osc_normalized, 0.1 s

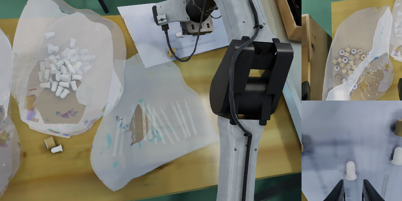R 550 -262 43, 23 3 -97, 96 15 23, 21. L 279 291 314, 50 0 -87, -1 -100 0, 98. Camera 9 -5 707, 44 -20 -88, -9 -98 18

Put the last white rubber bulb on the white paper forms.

[-0.034, 0.029, 0.031, 0.000, -0.006, 0.000, 0.59, 0.000, 0.000, 0.000, 0.000, 0.000, 0.000, -1.00]
